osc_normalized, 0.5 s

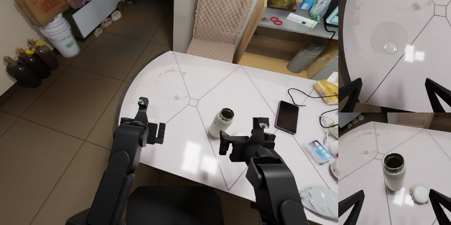R 403 -187 189, 84 2 -55, 2 -100 0, 99. L 448 111 132, 53 -9 -84, -16 -99 0, 99. Base. Camera 219 26 633, 51 1 -86, 0 -100 -1

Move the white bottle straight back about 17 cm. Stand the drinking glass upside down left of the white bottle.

[0.152, 0.013, -0.253, 0.003, -0.122, 0.015, -0.98, 0.308, 0.017, -0.242, 0.019, 0.190, 0.032, -0.98, 0.000, 0.000, 0.000]
